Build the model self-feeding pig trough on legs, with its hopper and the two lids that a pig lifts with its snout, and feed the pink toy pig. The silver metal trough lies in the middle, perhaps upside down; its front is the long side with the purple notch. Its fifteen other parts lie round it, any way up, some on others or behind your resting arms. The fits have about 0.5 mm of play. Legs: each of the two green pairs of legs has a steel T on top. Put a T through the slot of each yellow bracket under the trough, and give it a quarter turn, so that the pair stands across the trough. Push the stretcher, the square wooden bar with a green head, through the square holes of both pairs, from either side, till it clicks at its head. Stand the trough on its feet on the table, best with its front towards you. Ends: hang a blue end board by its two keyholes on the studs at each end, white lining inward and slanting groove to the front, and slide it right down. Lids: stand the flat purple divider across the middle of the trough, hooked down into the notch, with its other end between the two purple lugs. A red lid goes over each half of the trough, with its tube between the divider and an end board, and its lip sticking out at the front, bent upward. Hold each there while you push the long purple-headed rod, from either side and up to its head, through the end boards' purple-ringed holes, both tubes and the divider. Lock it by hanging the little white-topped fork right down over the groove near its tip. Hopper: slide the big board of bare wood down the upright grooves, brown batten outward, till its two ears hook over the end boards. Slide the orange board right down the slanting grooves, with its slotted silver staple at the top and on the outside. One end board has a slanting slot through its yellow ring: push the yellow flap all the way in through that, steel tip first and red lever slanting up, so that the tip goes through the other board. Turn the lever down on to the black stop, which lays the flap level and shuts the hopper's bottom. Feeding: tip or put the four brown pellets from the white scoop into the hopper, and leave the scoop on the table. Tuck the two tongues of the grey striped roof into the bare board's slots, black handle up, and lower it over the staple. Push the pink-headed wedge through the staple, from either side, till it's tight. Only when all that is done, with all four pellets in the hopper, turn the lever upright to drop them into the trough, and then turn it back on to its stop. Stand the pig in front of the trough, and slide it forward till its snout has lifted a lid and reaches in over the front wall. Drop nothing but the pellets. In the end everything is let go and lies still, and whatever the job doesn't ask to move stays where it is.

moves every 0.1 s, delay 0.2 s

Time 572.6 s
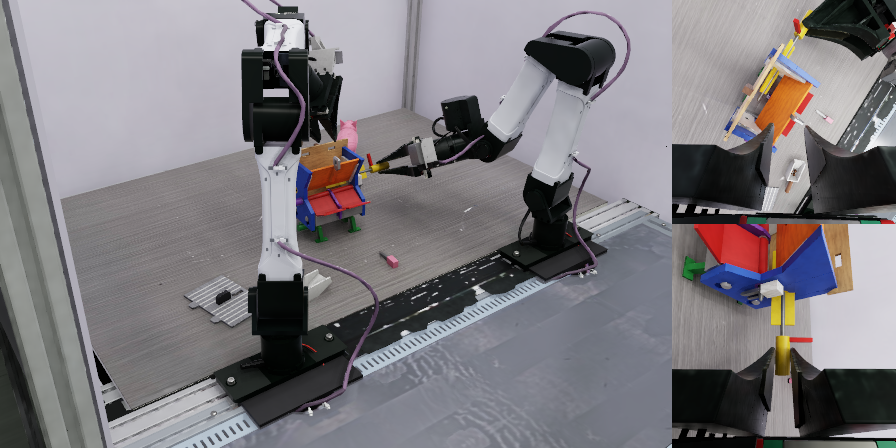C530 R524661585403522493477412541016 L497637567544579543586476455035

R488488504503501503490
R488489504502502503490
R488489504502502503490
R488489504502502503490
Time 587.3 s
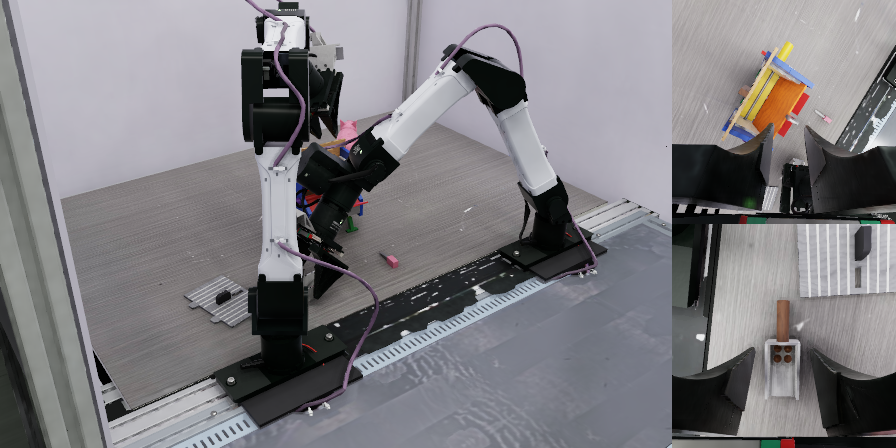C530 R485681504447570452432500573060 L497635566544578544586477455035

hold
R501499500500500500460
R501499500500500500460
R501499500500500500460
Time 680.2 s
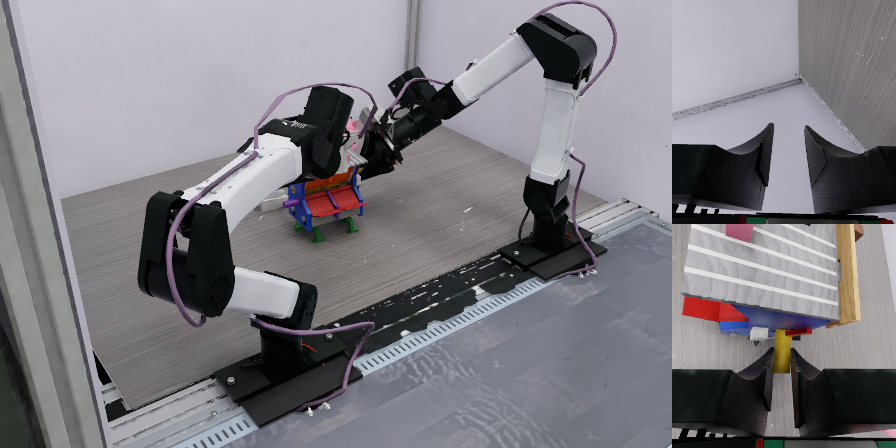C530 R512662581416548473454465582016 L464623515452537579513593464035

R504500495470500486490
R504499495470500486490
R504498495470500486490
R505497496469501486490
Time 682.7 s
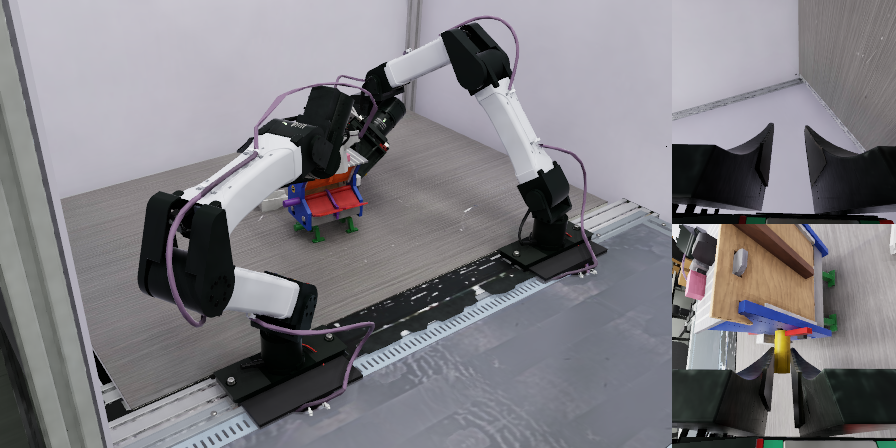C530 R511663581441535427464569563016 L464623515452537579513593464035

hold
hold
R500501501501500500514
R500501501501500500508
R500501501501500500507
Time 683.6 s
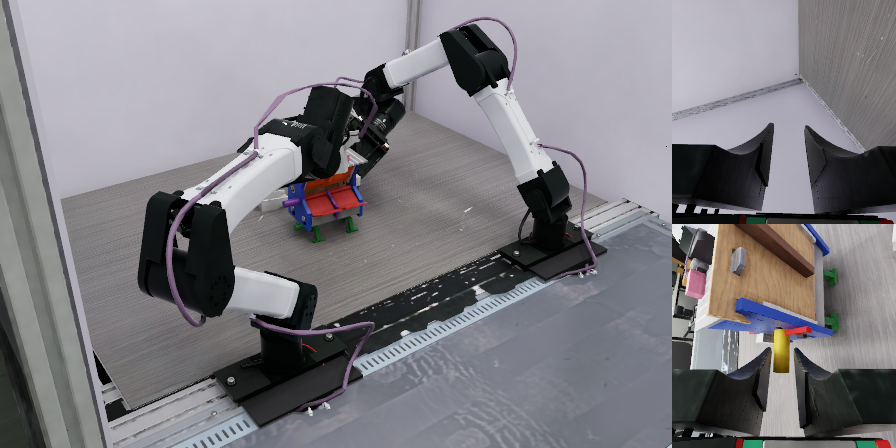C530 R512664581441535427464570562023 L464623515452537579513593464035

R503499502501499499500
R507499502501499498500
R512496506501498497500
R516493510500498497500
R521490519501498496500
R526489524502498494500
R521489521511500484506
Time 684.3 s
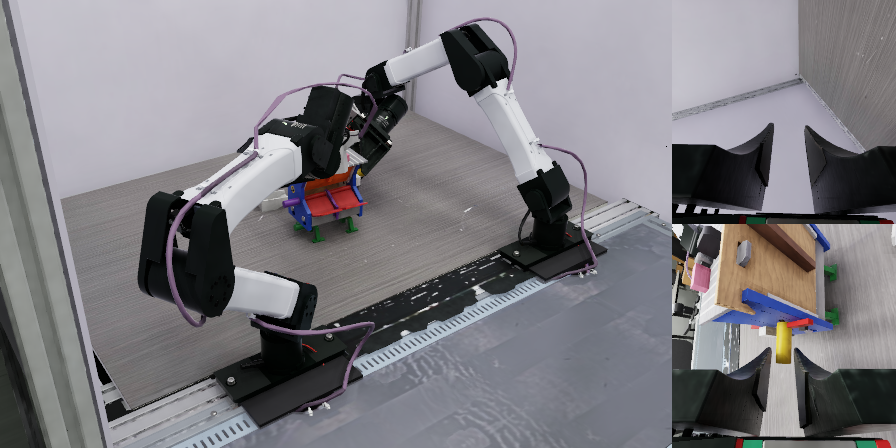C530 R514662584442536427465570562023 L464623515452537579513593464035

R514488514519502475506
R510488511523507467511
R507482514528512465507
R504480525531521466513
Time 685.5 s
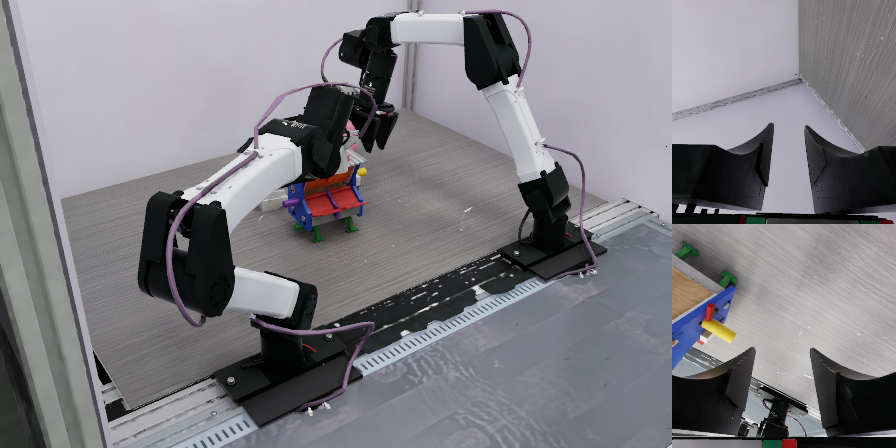C530 R521658607477597497559517579062 L464623515452537579513593464035

R471489563539559505508
R471494561539557508507
R471497559538554510500
R474497552535547512500
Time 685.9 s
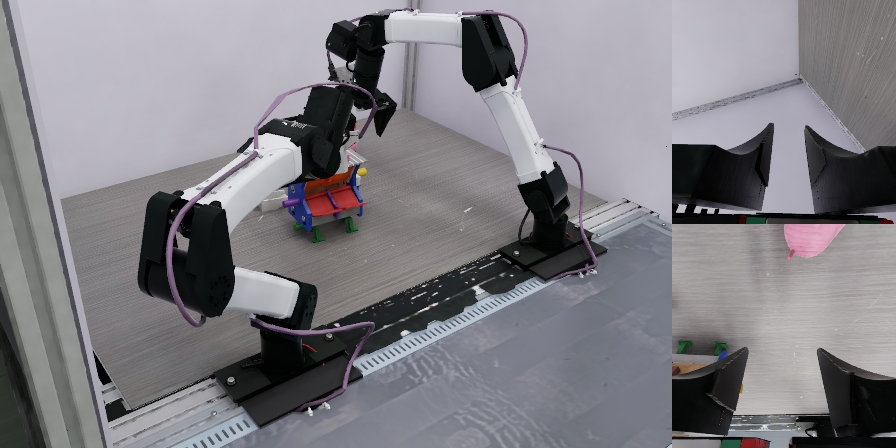C530 R515657620488593535590495543075 L464623515452537579513593464035

R475494547534541513500
R475494539528533514500
R473495532524527515500
R486501532518520510500
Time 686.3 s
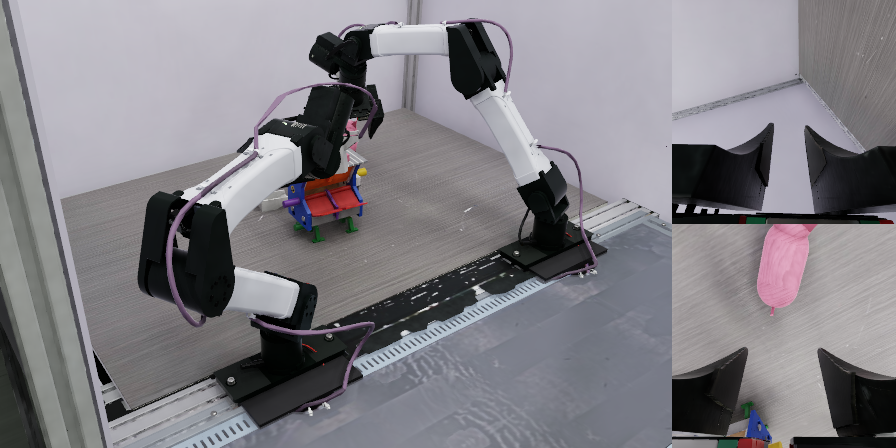C530 R511661629502582557600494506076 L464623515452537579513593464035

R502507534513515503500
R506502530511510501500
R504497525510508501500
R501490522510506502500
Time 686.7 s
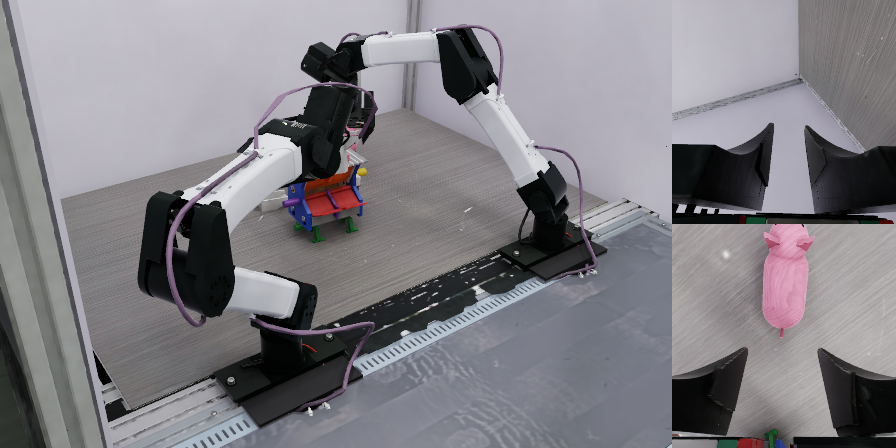C530 R509666633506579561600497494076 L464623515452537579513593464035

R498488518510505503500
R497489516510505503500
R497489515510505503500
R498490514509504502500
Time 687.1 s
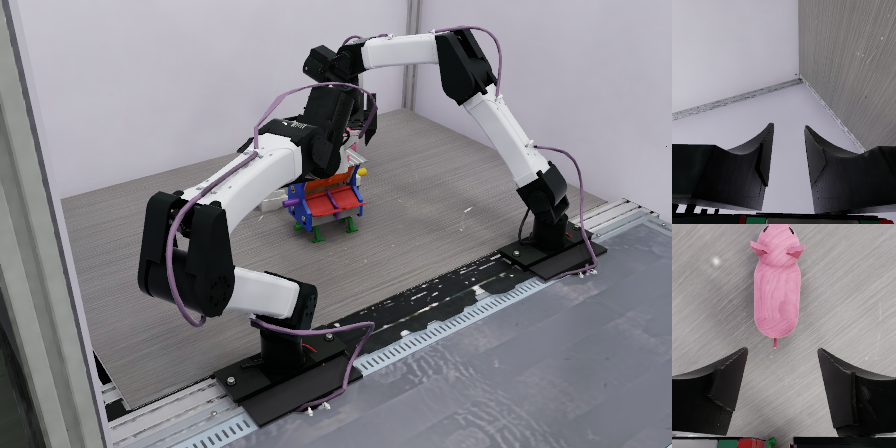C530 R510667635507578562600497492076 L464623515452537579513593464035

R499492510507503501500
R500494506504502500500
R501496503
R500497500
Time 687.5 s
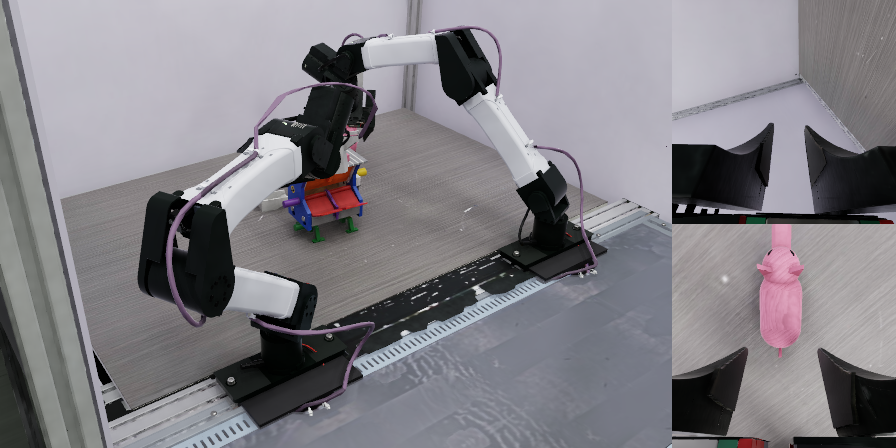C530 R509665638508573567599499489076 L464623515452537579513593464035

R500499499
hold
R501502498
R501502498
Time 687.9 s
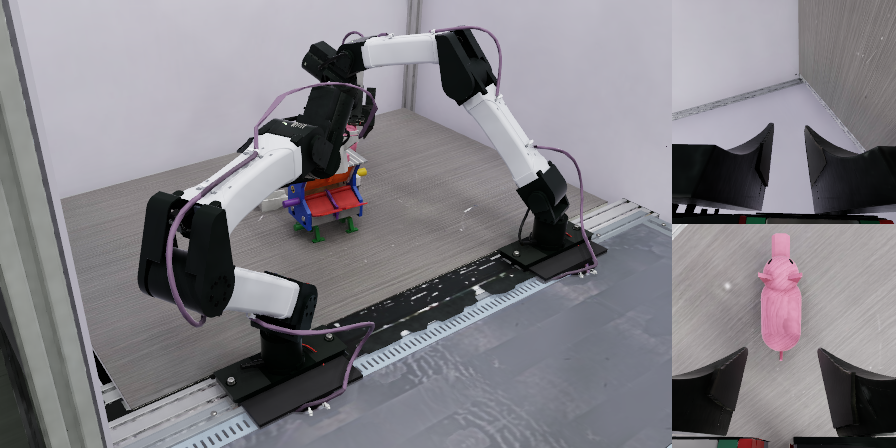C530 R509664639508573568599500488076 L464623515452537579513593464035

R501502498
R501502498
R501502498
R501502498
R500502498
R500502498
R500502499
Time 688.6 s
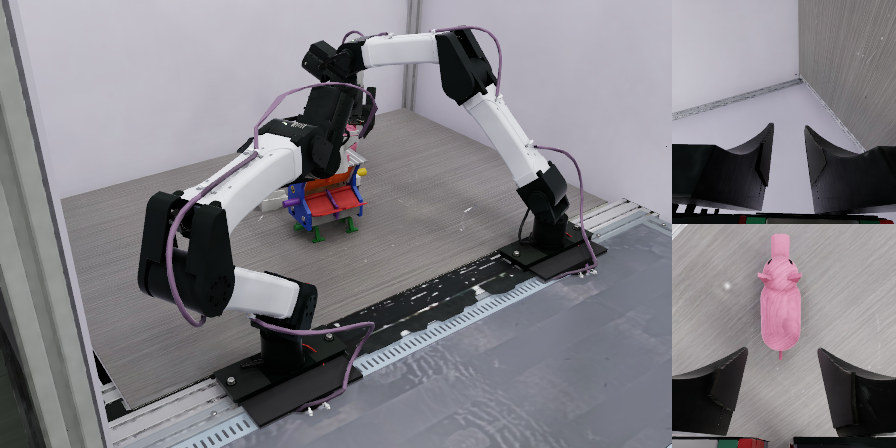C530 R509663639509573568599500488076 L464623515452537579513593464035

R500502499
R499502499
R499502499
hold
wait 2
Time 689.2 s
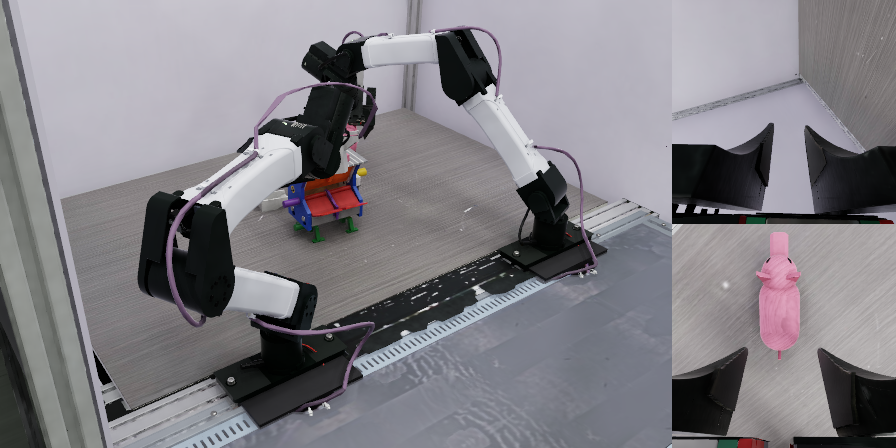C530 R509664639509573568599499488076 L464623515452537579513593464035

hold
R491495500504498503500
R483490500509496505500
R488502509506497504500
R497513516503498502500
R500508518503499502500
R498509521503500502500
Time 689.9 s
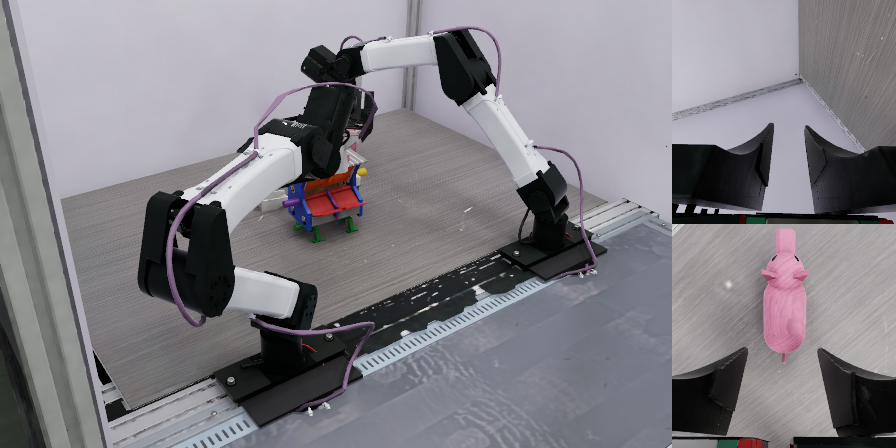C530 R507666639506572570599501490076 L464623515452537579513593464035

R498510525503500503500
R499513524502500502500
R499511522502500502500
R498507520503500502500
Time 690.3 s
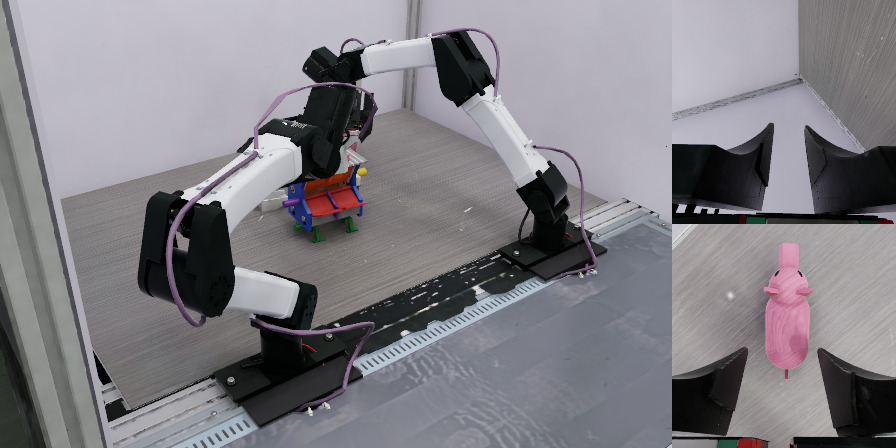C530 R508670645507571570599501489076 L464623515452537579513593464035

R496501515503499502500
R496500512503499502500
R497500511503499502500
R498501511503500502500
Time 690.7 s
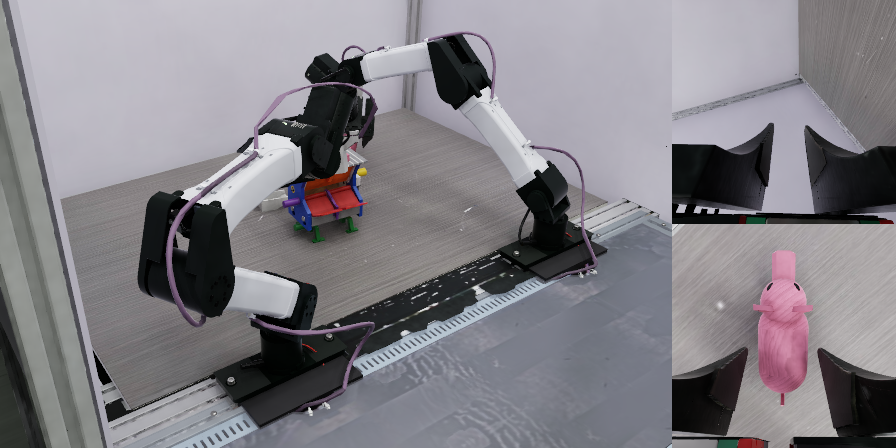C530 R509673648508571570599500489076 L464623515452537579513593464035

R500504511502500501500
R502507511
R502508510
R501504509
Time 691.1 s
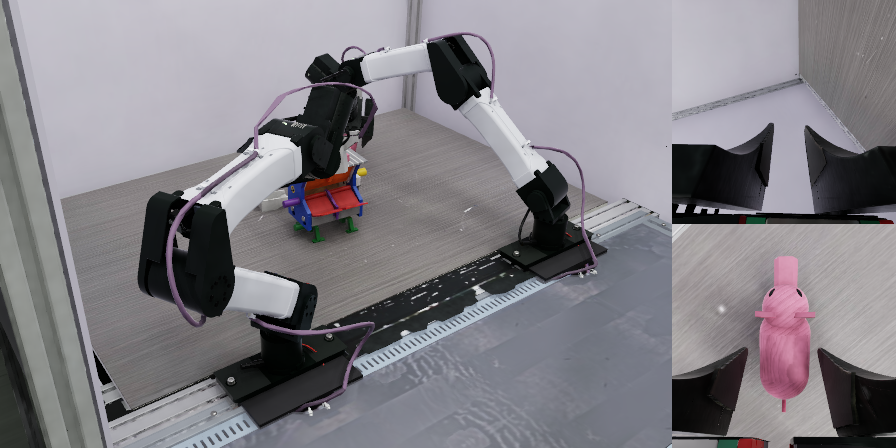C530 R509674649508571570599500489076 L464623515452537579513593464035

R500502507
R499502505
R499502504
R500503504
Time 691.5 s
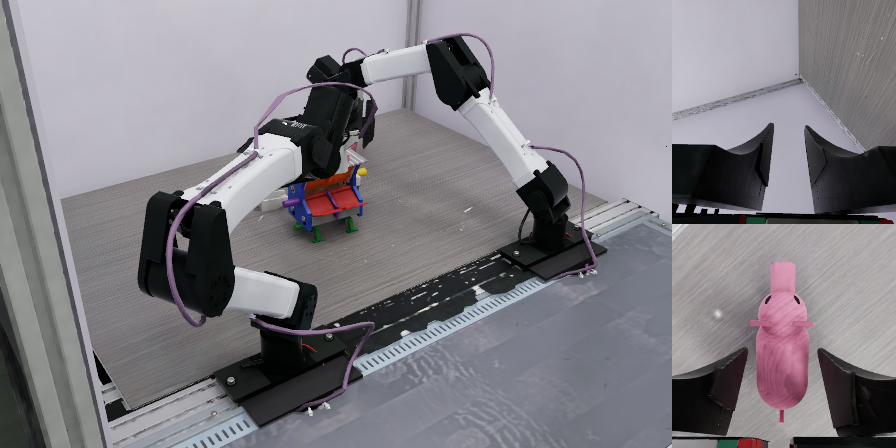C530 R509675650508570571599501489076 L464623515452537579513593464035

R500503503
R500503503
R501503502
R501502501
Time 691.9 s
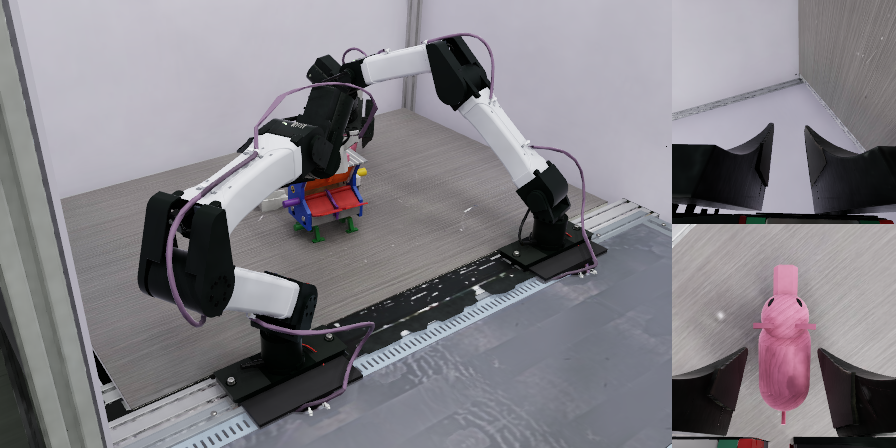C530 R509675651507570571599502489076 L464623515452537579513593464035

hold
R501502499
hold
hold
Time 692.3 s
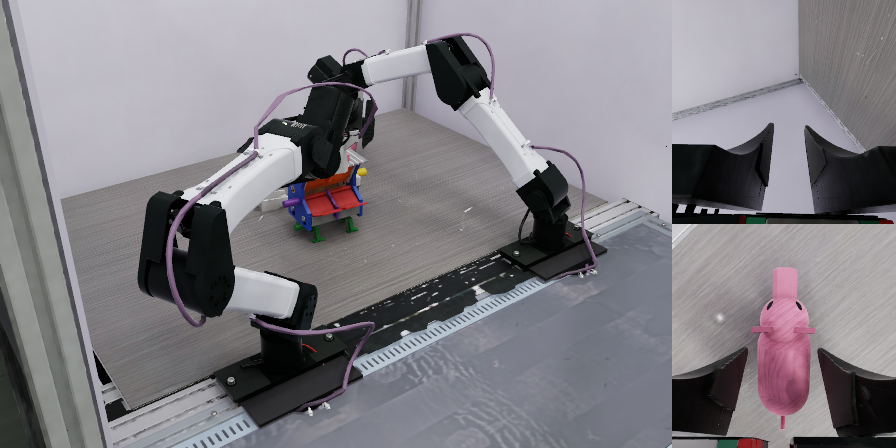C530 R509675652507570571599502489076 L464623515452537579513593464035

hold
R500500499499500499460
R500500499499500499460
R500500499499500499460
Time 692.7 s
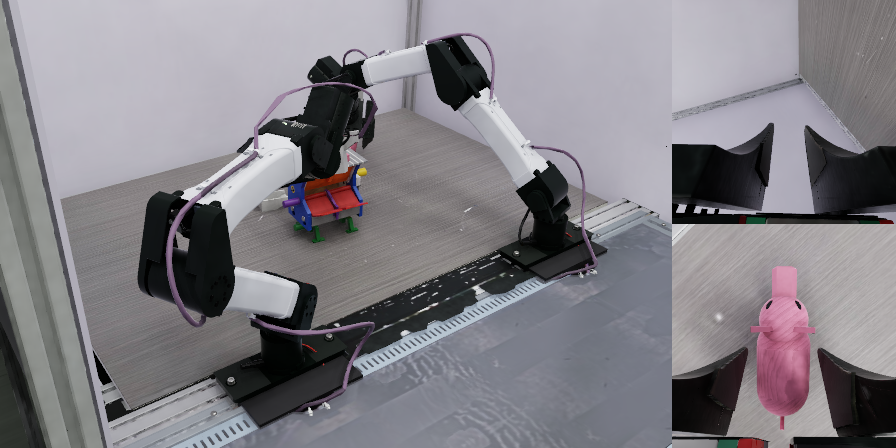C530 R509676652507570571599502489065 L464623515452537579513593464035

R500499499500500499460
R500499499500500499460
R500499499500500499460
hold
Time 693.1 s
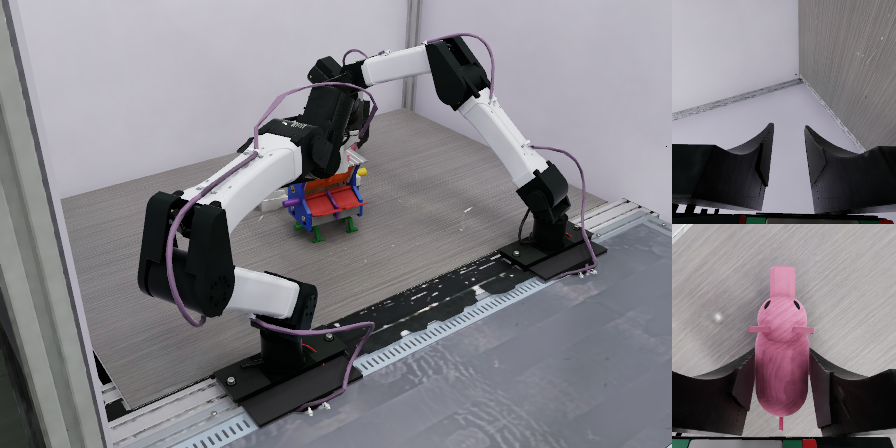C530 R510676652507570571599501489051 L464623515452537579513593464035

hold
hold
hold
R501484493499501499490 L491476492501497500500
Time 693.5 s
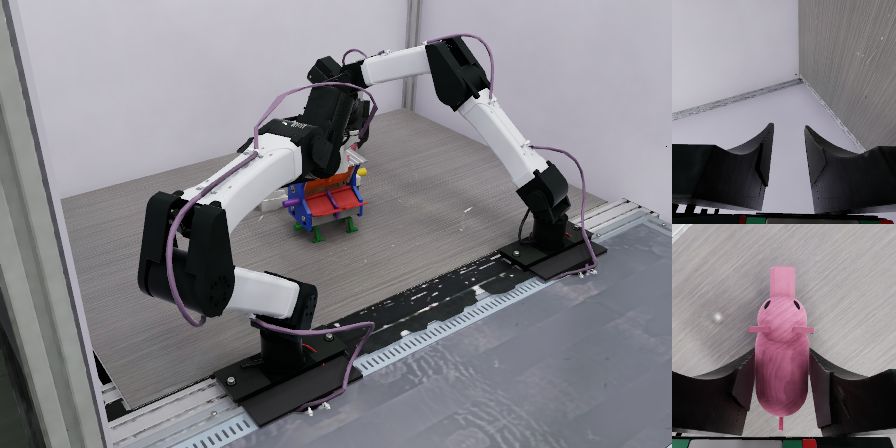C530 R509676652507570571599501489051 L464623515452537579513593464035

R502468485497500498490 L482451484502493499500
R501462487498501498490 L468439467508487497500
R496458492 L459444454511483495500
R488432496509502510490 L458483447508482497500
R483410497516504517490 L461510447504482498500
